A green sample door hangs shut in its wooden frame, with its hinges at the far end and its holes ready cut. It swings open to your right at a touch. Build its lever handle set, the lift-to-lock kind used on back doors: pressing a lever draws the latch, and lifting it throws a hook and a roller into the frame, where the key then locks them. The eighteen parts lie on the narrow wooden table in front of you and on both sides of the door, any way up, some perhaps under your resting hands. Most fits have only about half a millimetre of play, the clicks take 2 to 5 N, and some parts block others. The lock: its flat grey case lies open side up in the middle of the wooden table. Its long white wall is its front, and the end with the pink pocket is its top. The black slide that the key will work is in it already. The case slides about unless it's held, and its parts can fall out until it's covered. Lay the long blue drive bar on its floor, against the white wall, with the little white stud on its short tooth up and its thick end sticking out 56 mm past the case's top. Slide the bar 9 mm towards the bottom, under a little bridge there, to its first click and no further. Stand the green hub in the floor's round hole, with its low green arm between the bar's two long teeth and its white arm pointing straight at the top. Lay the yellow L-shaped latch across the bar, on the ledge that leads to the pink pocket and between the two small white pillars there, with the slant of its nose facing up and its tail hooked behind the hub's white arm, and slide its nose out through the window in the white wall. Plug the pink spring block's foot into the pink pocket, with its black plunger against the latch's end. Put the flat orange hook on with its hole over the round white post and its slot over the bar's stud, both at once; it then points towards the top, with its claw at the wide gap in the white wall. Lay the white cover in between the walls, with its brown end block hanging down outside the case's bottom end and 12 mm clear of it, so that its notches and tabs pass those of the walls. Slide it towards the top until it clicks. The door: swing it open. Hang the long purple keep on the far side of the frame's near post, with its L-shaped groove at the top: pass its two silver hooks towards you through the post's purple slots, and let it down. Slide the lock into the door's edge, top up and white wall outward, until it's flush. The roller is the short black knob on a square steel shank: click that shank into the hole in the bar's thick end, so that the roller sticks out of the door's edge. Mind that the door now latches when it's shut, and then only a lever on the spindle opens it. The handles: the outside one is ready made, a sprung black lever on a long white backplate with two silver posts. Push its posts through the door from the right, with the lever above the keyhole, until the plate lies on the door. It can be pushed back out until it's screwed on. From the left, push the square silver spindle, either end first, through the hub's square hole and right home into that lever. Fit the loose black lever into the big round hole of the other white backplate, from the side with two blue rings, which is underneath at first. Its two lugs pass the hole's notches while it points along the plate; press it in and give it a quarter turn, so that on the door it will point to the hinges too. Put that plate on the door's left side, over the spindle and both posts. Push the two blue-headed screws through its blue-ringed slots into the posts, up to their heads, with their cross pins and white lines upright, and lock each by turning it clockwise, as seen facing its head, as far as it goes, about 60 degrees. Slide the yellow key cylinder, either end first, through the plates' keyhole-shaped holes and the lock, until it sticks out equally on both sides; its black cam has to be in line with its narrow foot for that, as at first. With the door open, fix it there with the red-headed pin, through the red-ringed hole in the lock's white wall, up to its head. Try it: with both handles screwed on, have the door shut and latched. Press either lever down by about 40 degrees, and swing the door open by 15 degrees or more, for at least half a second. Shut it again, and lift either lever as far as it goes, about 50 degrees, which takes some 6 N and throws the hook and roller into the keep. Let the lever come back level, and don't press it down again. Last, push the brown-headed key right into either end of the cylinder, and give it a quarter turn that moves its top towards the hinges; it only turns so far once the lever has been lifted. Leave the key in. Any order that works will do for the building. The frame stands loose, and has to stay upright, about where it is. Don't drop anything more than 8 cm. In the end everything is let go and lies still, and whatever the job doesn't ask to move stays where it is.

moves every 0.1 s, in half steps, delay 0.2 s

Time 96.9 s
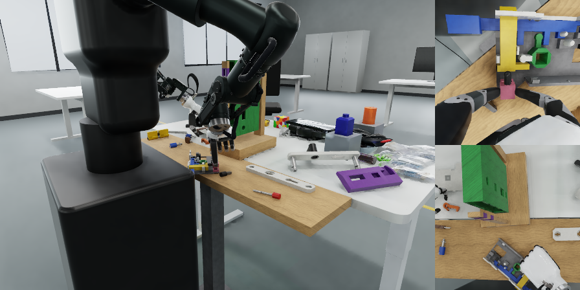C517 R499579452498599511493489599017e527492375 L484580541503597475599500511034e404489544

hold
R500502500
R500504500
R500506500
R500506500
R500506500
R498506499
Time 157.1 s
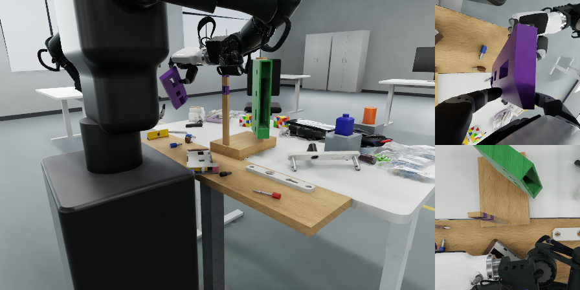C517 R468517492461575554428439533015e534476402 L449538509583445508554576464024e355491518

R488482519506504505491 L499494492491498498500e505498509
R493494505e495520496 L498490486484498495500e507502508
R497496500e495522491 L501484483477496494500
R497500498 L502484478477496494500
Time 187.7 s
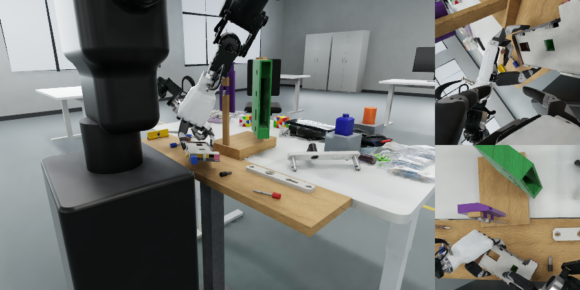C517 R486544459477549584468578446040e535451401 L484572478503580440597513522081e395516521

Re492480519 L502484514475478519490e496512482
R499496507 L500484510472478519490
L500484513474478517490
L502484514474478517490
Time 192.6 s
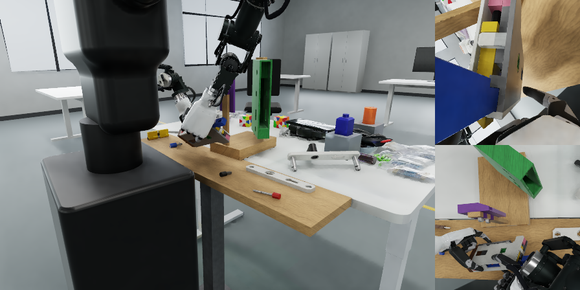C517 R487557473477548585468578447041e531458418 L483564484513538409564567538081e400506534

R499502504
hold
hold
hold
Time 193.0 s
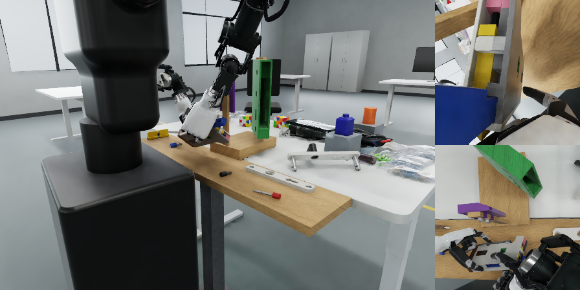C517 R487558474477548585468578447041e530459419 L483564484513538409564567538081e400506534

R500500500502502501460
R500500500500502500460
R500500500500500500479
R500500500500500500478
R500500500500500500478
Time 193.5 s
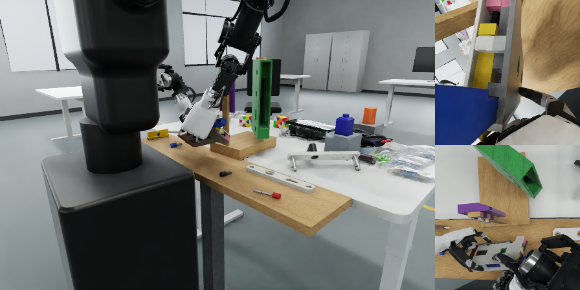C517 R487558474477548585468578447027e530459419 L483564484513538409564567538081e400506534

hold
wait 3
L500500500502500501522
L500500500502500501522
L500500500500500500518
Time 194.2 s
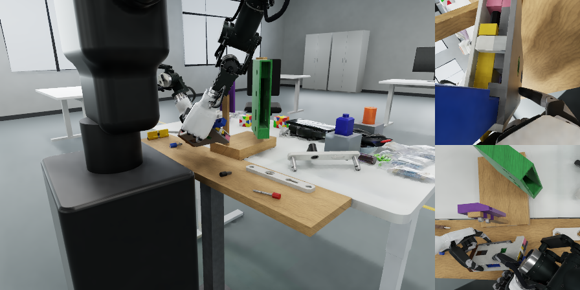C517 R487558474477548585468578447027e530459419 L483564484513539409564567538081e400506534

L498500499500500500505
hold
hold
hold
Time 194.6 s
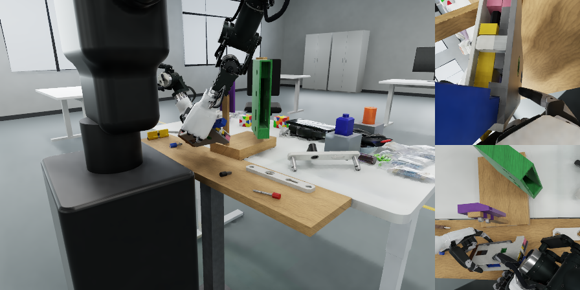C517 R487558474477548585468578447028e530459419 L483564484513539409564567538091e400506534

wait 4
L499496512
L498492522
L500486533
L499482540e503454535
L491480554509502495500e498436544
L483480570522508492500
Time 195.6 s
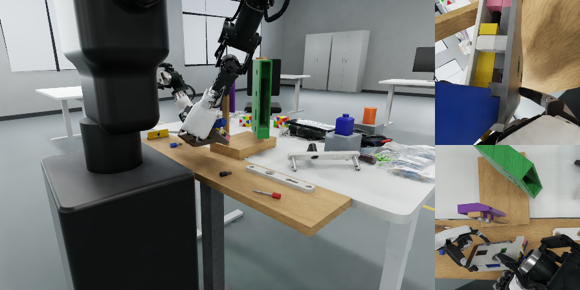C517 R487558474477548585468578447028e530459419 L482562488513538408564568537091e398503536

L489484543515506494500
L487486536521506493500
L478484547530510488500e483444525
R517494495501490488490 L474484559536510487500e477432525
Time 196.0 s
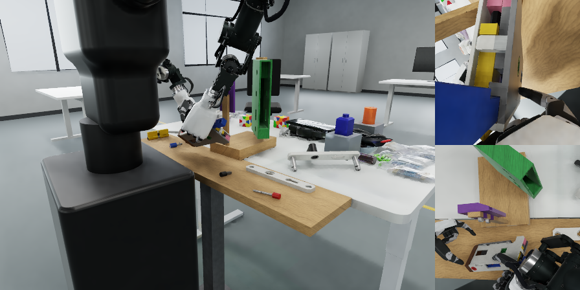C517 R487558474477548585468578447028e530459419 L479559498512548413567561542091e396493542

R533488490502478478490 L473484560534510489500
R546484490502474471490 L485486532519506492500
R547480492502474471490e484446513 L495494509505502497500
R547480492502474471490e480446515
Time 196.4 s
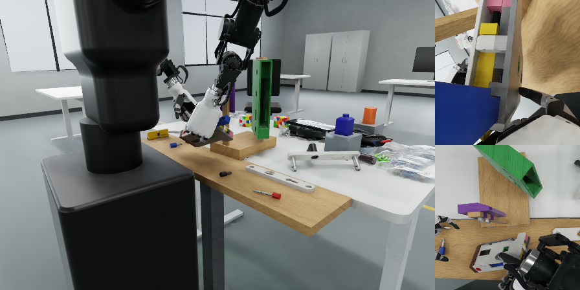C517 R490556473473550582481581445028e530455419 L473557509511565425574545549091e392483545

R544478496505472471490 Le511484506
R542478495504472472490 Le512482507
R543480491502472471490 L505496504
R545480492502474471490 L504498501
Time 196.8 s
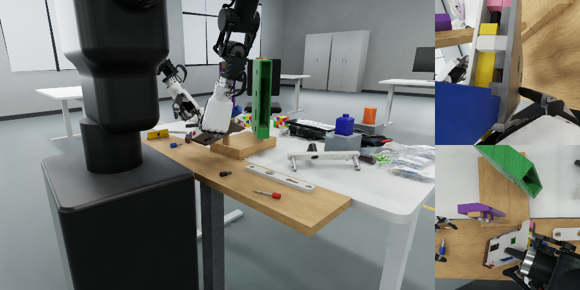C517 R499553471468554577509583445028e527446421 L473557509511566425575544549091e391481546

R545482492502474471490
R545482492502474471490e476462511
R545482492502472471490e476464511
R542478495502470471490 Le511484506
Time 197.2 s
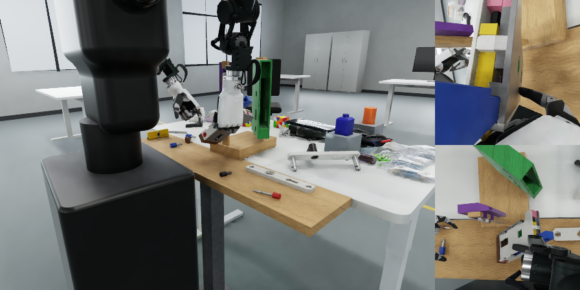C517 R507550468465560571535579450028e524439422 L473557509511566425575544549091e392480546

R543480493502474471490 Le511482506
R543480491502474471490
R543482491502472471490
R543482491504472472490
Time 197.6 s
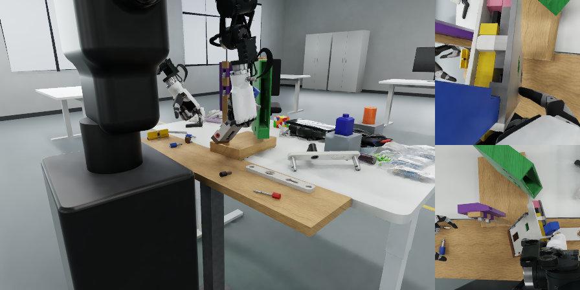C517 R515546466463567565559570461028e520433424 L474556509511566425575544549091e393479547

R542482492504474472490
R542480492504474472490
R543480491502474471490 Le509486505
R544482489502474471490 Le511484506
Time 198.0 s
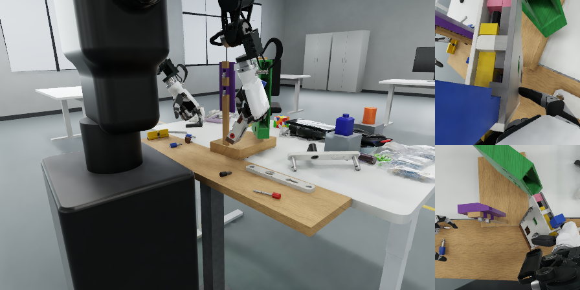C517 R524543464465573559578557476028e517429424 L473557509511566425575544549091e393478547

R543482491502472471490
R543482491501472473490
R540482491501474473490
R525488494502486484490
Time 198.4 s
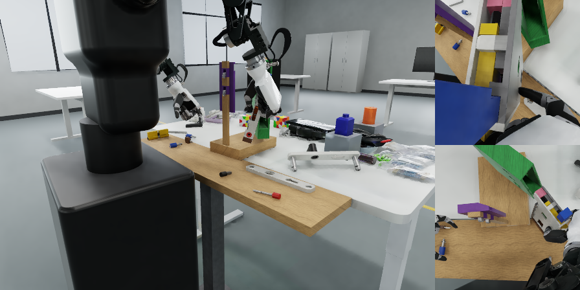C517 R532540461469579553591540494028e515427424 L474556509511566425575543549091e394477548

R521492496501486486490
R528490494502482481490
R528490494502484481490 Le508488503
R515496497502492491490 Le509486505
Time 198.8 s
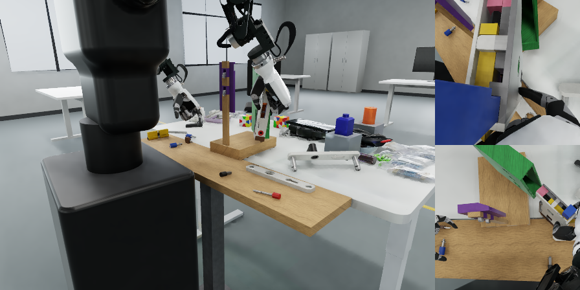C517 R538537460473582550596527507028e515426424 L473557509511566425575544549091e395476548

R509498505501496496490
R509496512501496496490e489500514
R509496515501496496490e488500516
R509496515499496494490
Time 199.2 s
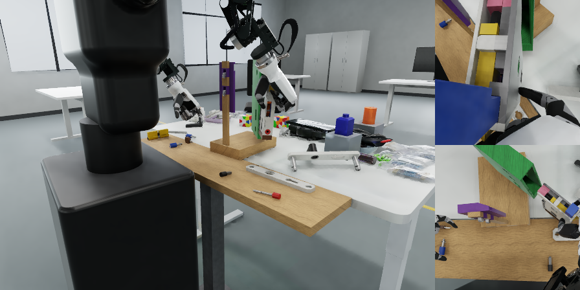C517 R540537460475584549597522513028e515427424 L474556509511566425575543549091e396475548

R507496513501496496490
R507496513501496496490
R509496515501496496490
R505496509 Le508490503
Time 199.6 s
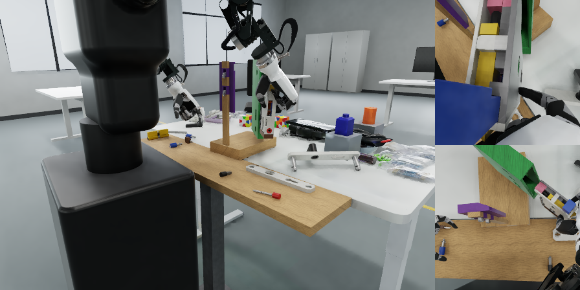C517 R541536462476584548597519515028e513427427 L473557509511566425575544549091e396475548

R503498505 Le506490502
R503498502
hold
L496502499
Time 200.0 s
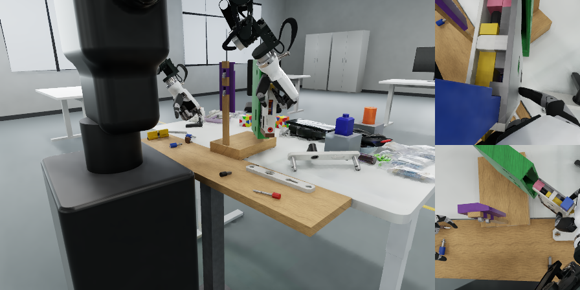C517 R542536463476585548597518517028e512427427 L474556509511566425575544549091e397474548

hold
hold
hold
hold
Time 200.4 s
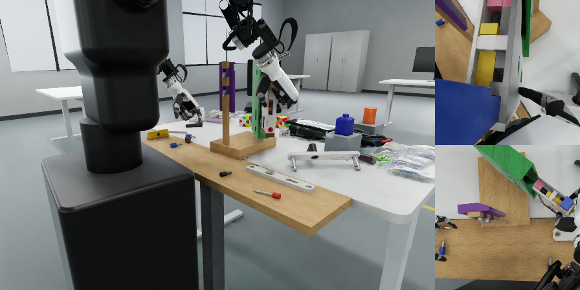C517 R542536463476585548597518517028e512427427 L473557509511566425575544549091e396474548

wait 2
R499500504
R500500510501502498490
R500500513
R500500510
R499500507501502498490
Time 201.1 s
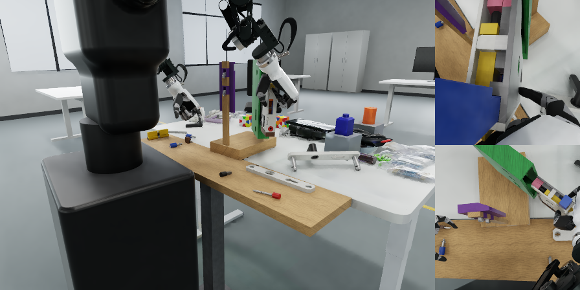C517 R542535465477584548597517516028e512427428 L473556509511566425575544549091e396474548

R497500508
R496502505
R496502505
R498500506
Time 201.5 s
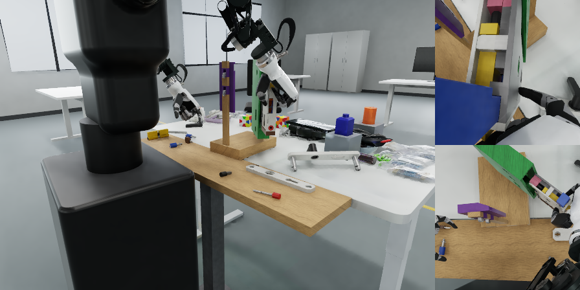C517 R542535466478584549597516516028e512428428 L473556509511566425575544549091e396474548

R498500506
R499500507
R499500507
R498500509
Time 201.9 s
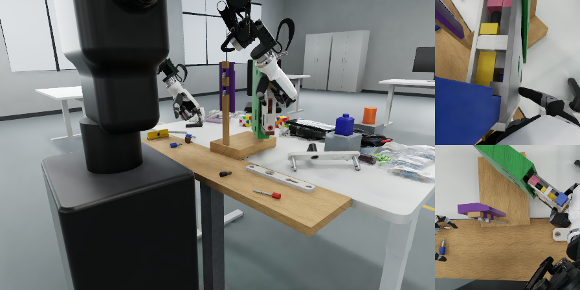C517 R542535467478584549597516516028e511428429 L473556509511566425575544549091e396474548

R497500510
R497500510
R497500510
R497500510
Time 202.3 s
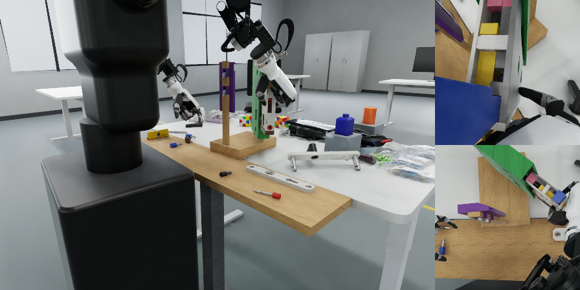C517 R542535469478584549597516516028e511428429 L473556509511566425575544549091e396474548

R498500509e507502495
R499500507e508502493
R502500507
R500500510
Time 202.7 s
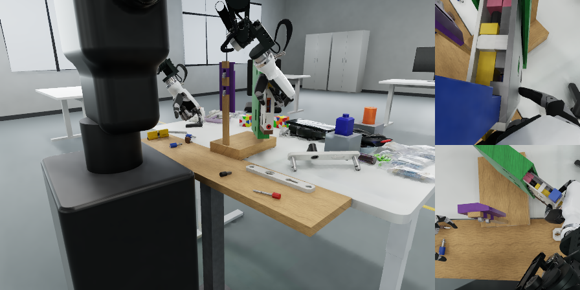C517 R542535471478584549597516516028e511428430 L473556509511566425575544549091e396474548

R498500509
R497502510
R497502510
R497502510
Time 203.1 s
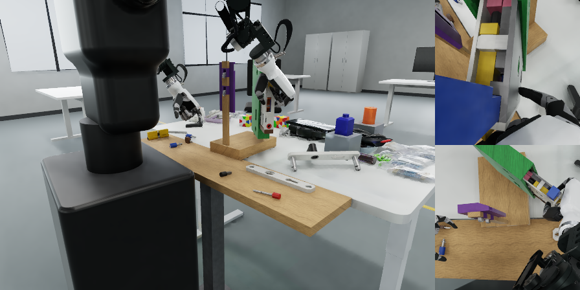C517 R542535472479584549598516516028e511428430 L473556509511566425575544549091e396474548

R497502510
R497502513
R497502510
R497502510e507502495
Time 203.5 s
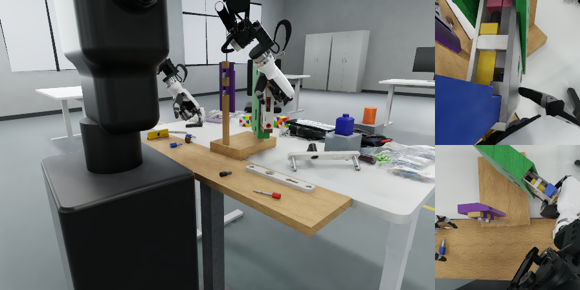C517 R542535475479584549598516516028e511429430 L473556509511566425575544549091e396474548

R496502512e507502495
R500500510
R500500510
R499500512
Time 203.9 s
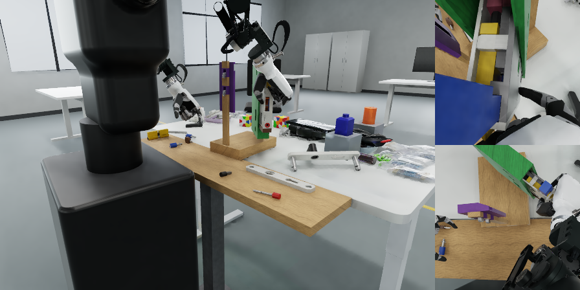C517 R541535477478584549597516516028e511429431 L473556509511566425575544549091e396474548

R496500512
R496500512
R497500513
R499502512
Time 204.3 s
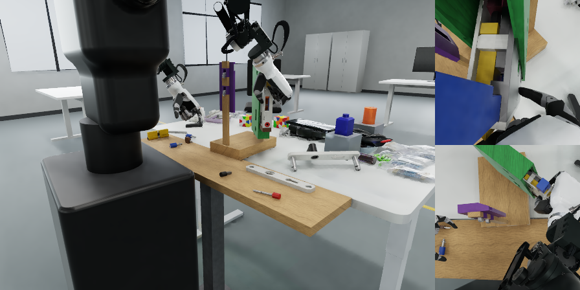C517 R541535479479584549598516516028e511430431 L473556509511566425575544549091e396474548

R497502513e508504496
R497502513e508504496
R500500510
R498500509
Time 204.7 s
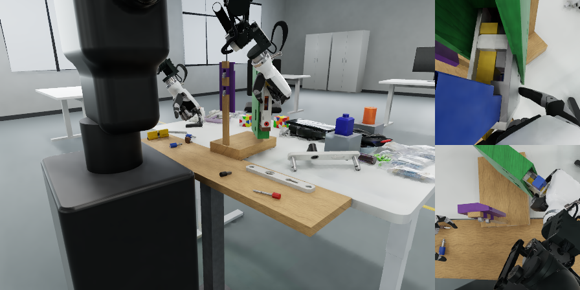C517 R541535481479585549598516516028e511430432 L473556509511566425575544549092e396474548

R497500508
R496500505
R498500503
R498500503
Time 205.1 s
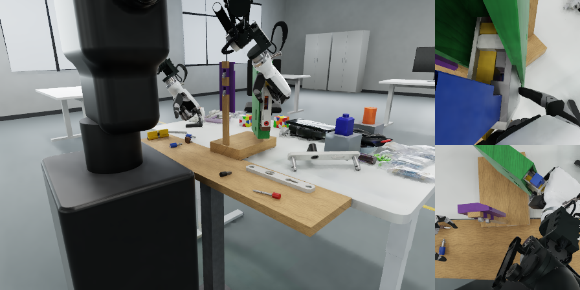C517 R541535482479584549598516516028e511431432 L473556509511566425575544549092e396474548

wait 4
R500500500
R500500500500500500514
R500500500500500500510
R500500500500500500509
hold
hold
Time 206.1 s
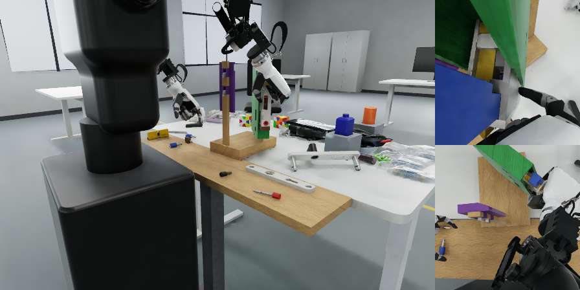C517 R541535483478584549597516516028e511431432 L473556509511566425575544549092e396474548

hold
R502498497500500500519
R502496497500500500519
R501498496500500500512
R501500496500500500505
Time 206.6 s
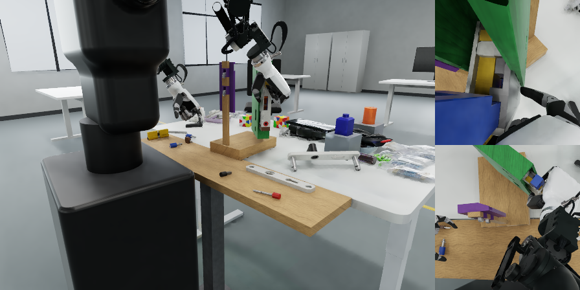C517 R541535483478584549597516516037e511431432 L473556509511566425575544549092e396474548

R501502496
R501502496
R501502496
hold
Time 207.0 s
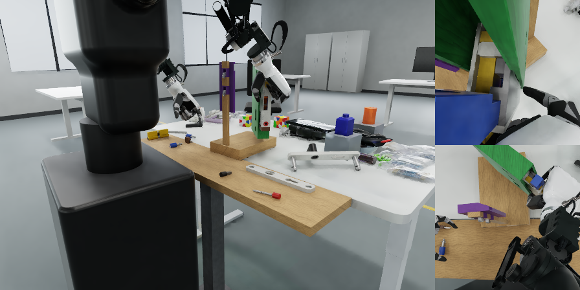C517 R541535483478584550597516516042e511430431 L473556509511566425575544549092e396474548

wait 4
R501490493
R503480487
R506464469500502503500
R510454452501504506500
R514460440502506507500
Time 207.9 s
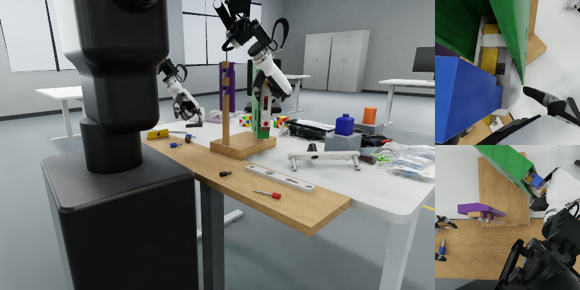C517 R541533480478584549597516516042e511428429 L473556509511566425575544549092e396474548

R514470437504506508500
R512478433504506511500
R508482458504506508500
R508482461504506508460
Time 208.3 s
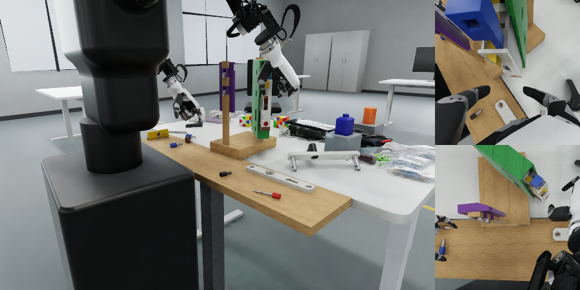C517 R544527467475583549597522512042e512421420 L473556509511566425575544549092e396474548

R509482446504506511460
R514480434506508512481
R508484461505506507500
R507484462507510513500
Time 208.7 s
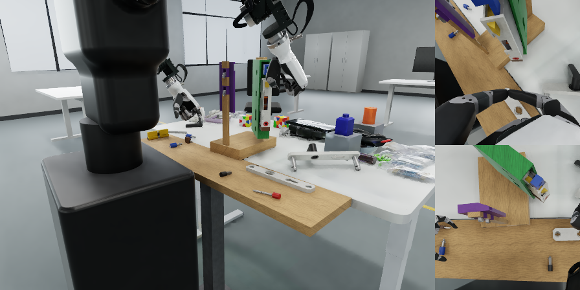C517 R546524455472581551596528509000e514417411 L473556509511566425575544549092e396474548

R508482445508514522500
R510482452508514519500
R511482470512516520500
R511486470513520526500
